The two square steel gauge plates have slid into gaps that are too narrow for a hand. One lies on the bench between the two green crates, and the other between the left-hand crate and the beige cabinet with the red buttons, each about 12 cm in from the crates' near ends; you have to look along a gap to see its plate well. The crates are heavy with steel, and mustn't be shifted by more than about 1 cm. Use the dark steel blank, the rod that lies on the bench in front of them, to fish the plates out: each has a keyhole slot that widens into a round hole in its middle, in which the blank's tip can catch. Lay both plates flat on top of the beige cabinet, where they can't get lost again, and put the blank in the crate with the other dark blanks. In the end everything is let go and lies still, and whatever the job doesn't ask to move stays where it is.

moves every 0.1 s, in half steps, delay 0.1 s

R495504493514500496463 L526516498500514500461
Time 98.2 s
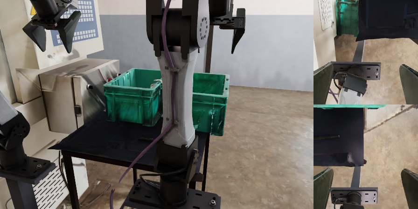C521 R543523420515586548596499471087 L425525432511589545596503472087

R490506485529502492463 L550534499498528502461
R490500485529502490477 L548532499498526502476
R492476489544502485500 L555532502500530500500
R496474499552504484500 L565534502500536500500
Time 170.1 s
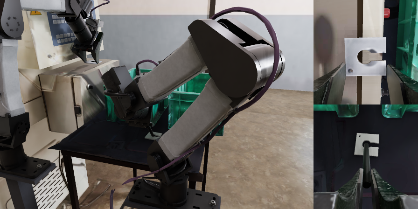C521 R493579419524540589596502473009 L432546496514576564596505473053

R503490477493504493491
R503490479495504491491
R506490485497504490491
R507490491497504490491
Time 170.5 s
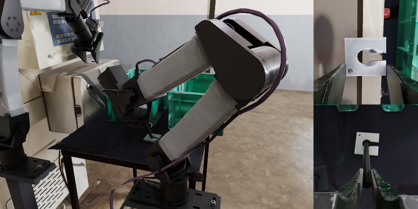C521 R493579417524542588596503472009 L432546496514576564596505473053

R507490495499504490491
R507490495499502490491
R507490495499502490491
R507490495498502488491
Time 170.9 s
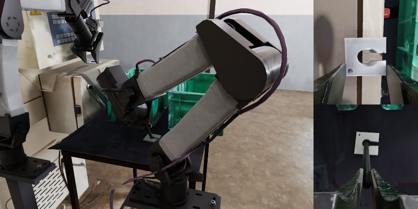C521 R493579416524543587596503472009 L432546496514576564596505473053

R508490497499502490491
R506492499501504492491
R505492503
R503494504
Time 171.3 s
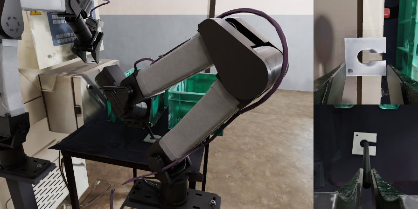C521 R493578415526543586596499472009 L432546496514576564596505473053

R501494504
R499496504
R497496505
R496496503
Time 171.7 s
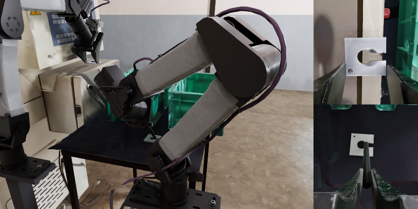C521 R494578415528542586596497471009 L432546496514576564596505473053

R494496503
R496498503
hold
hold
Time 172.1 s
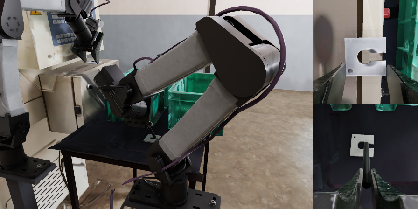C521 R494577415528542586595497470009 L432546496514576564596505473053

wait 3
L498506498
L494512499
L494512501
L493508505
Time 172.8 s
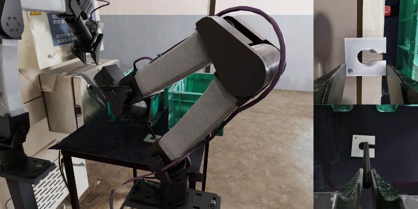C521 R494577416528542587595498470009 L431548496514577563596505473053

L495504509
L495502509506502499490
L498502510508502499490
L500498512510502499490
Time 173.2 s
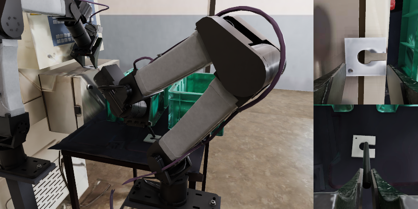C521 R493577416528541587595499470009 L430551495513578561596505473053

L500496512510502499490
L500500500500500500490
L500500500
hold
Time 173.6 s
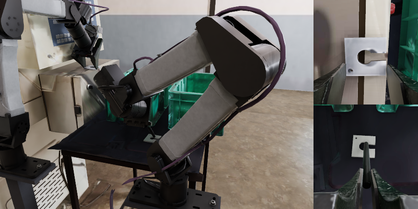C521 R493577416528541587595499470009 L430552496514577562596504473053

hold
R500486500 L500500498500500500514
R500468500 L500500498500500500509
R500452500 L500500500500500500507
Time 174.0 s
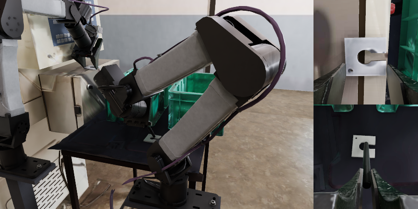C521 R493577416528541587595499470009 L430552496514577562596504473058

R502442498
R500438498 L500476490
R498438500 L501450480
R487430508488498498491 L497434456
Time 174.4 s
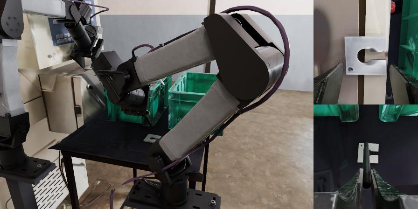C521 R492568417527540588595501470009 L430551496514578561596504473061

R478426515482498499491 L492426436504502497500
R473430520476498500491 L487436411503502495500
R475446520471500498491 L485438399505502493500
R485468510471500498491 L490456406503502493500
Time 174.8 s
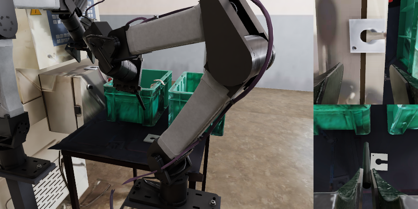C521 R485553422525543587596502471009 L428543488514577562596504473061

R485468510474500500491 L492476408501502494500
R484464517476500502491 L494488406497502494500
R483466519478500501491 L492494408497502494500
R482466529480500501491 L492490406497502496500
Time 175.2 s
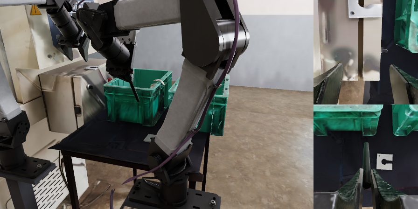C521 R480544428525551583596501471009 L425540475515577562596503473061

R483468535482498499491 L490492404
R488478530486498498491 L494498418496500499500
R489480536490498498491 L490502421494500499500
R488478542493496497491 L488506421494498501500
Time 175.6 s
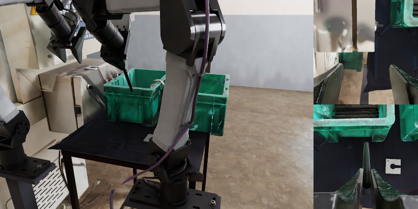C521 R475538435524554581595502470009 L424539463517578561596501471061

R487474548495498497491 L486510423494498501500
R486474557499496496491 L485506429
R483472565502496498491 L485504440498496502500
R487474563 L487506451
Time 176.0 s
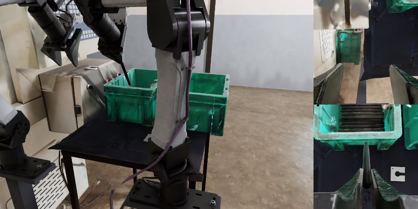C521 R472534443525553581595501469009 L423540453519579558595499470061

R485474573506496501491 L487504468
R486474579508496501491 L487502480500494502500
R489476576508496501491 L488502488500494502500
R492480584506494501491 L490500489
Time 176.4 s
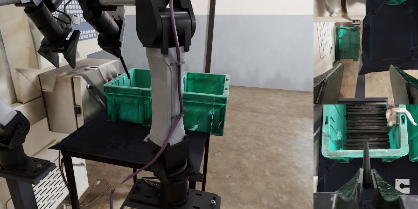C521 R470531454526551582595501469009 L423540449519580556595499470061

R497484589506494501491 L491500491
R501486589506494501491 L491500491
R505494590506494501491 L491498493
R510500592504492501491 L493498495
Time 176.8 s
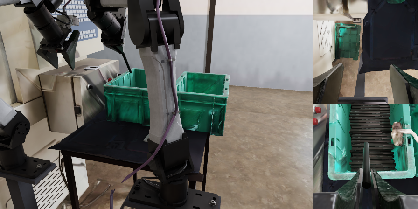C521 R471531467527549583595501468009 L422541448518581556596499471061

R512502591504492501491
R516506593504492501491
R518512592504492499491
R517512588504492501491
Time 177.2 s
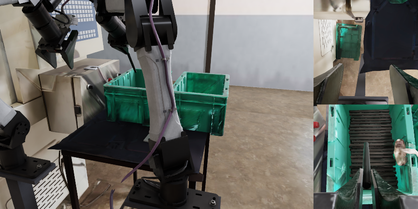C521 R474533479528548583595500468009 L422540448517580557596500472061

R518514590504492501491
R518514592504492501491
R515512587504492501491
R517518586505492503491
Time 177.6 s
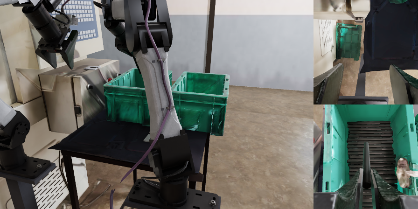C521 R478538492529548583595499467009 L422540448517580557596500472061

R517524584507492503491
R513518571507492503491
R510524569509492503491
R508526570509490505491
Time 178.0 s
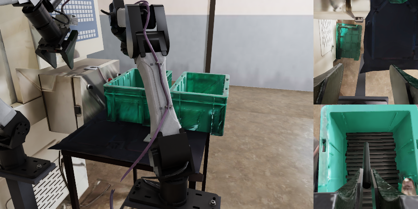C521 R481544502529548583595498467009 L422540448517580557596500472061

R506532564511492504491
R507540558511492504491
R504544540509492505491
R500554526505492503491
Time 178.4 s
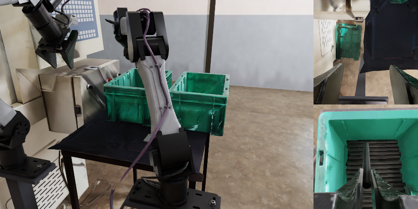C521 R483549509528546584595500468009 L422540448517580557596500472061

R499566506498494502491
R499562494496494501491
R495556482494494503491
R490540473495494505491
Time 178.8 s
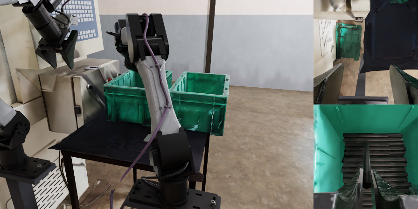C521 R483561508528549582595498469010 L422540448517580557596500472061

R486524464495494507491
R487528451491496507491
R488522457491496505491
R486522458489496506491
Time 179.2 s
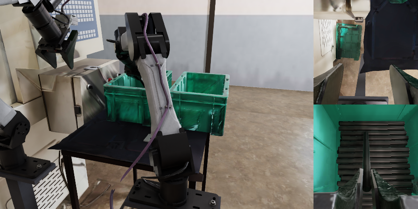C521 R483567505528551581595498469010 L422540448517580557596500472061

R486518458491496507491
R487516455491496507491
R488506463493496507491
R487500470493496507491
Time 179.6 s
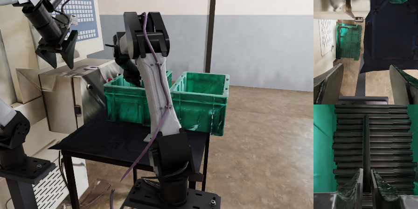C521 R482572500528554579595497469010 L422540448517580557596500472061

R488500472495496507491
R485502468493494507491
R485506466493494505491
R485508466493494505491
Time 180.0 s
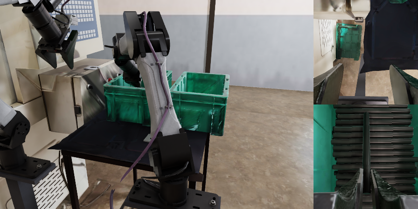C521 R481573499528555579595497469009 L422540448517580557596500472061

R487510468491496505491
R487510468491496505491
R487508470491494505491
R489508469491494505491
